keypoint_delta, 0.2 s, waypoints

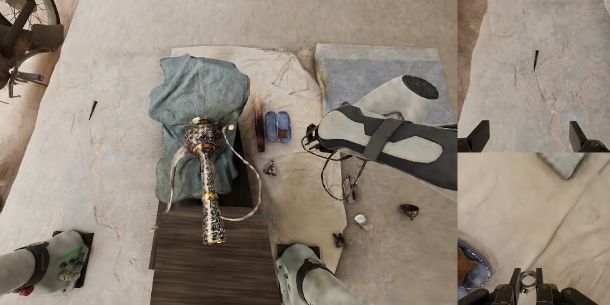R 326 610 155, -9 99 -9, 65 -1 -76, 20. L -718 294 89, 3 88 47, 100 -1 -4, 88. Camera 685, -2 98 20, 100 2 0

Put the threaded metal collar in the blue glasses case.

R479501547499497488468499514
